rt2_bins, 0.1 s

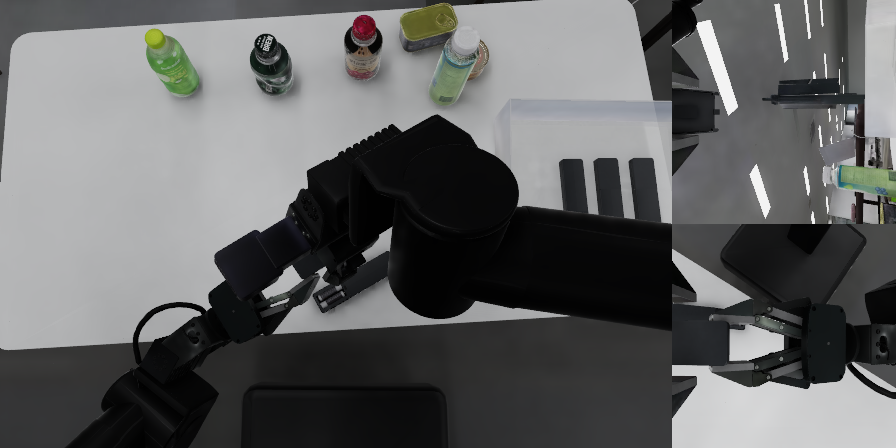R 390 32 253, -15 20 -97, 82 58 -1, 56. L 376 59 214, 54 -79 29, 83 56 -1, 36. Camera 304 1 853, 20 2 -98, 1 -100 -2

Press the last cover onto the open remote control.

0 128 128 128 128 128 128 120 129 128 128 128 129 128 201
